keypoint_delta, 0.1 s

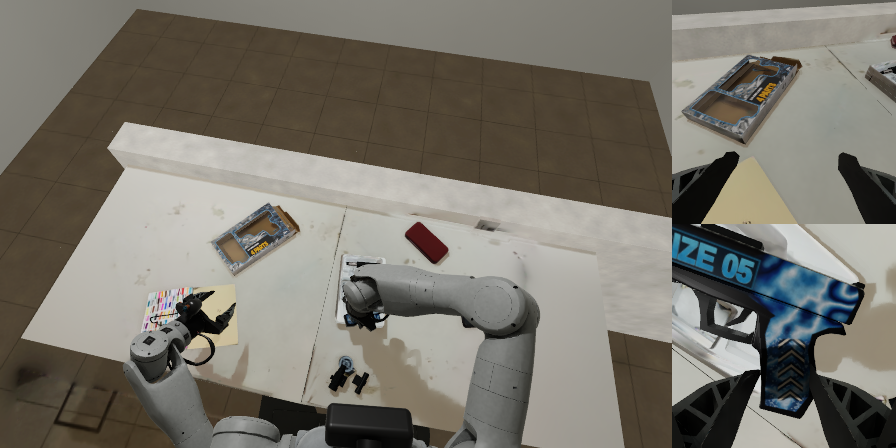R 65 1094 279, -8 100 -1, 52 3 -86, 43. L -326 1021 307, 38 59 71, 89 -2 -46, 82. Camera 1173, 1 88 48, 100 -1 0

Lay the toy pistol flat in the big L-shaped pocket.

R498504523539502468487498538
